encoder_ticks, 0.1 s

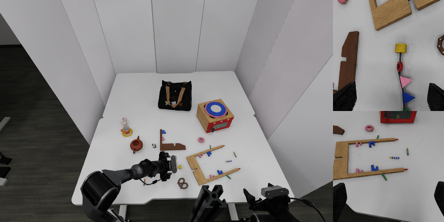R joints -3 0 -28 5 66 -11, 101 -285 237, 83 12 -55, 17 -98 5, 101. L joints -40 88 -38 -1 5 54, 276 81 93, 44 -39 -81, -89 -6 -45, 79. Camera -129 78 961, 68 1 -73, 0 -100 -2
2016,2045,1730,2108,2794,1922,101,1597,3049,1616,2042,2109,2665,79

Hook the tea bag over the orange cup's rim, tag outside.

2016,2045,1730,2108,2794,1922,101,1609,3092,1555,2193,2204,2720,66
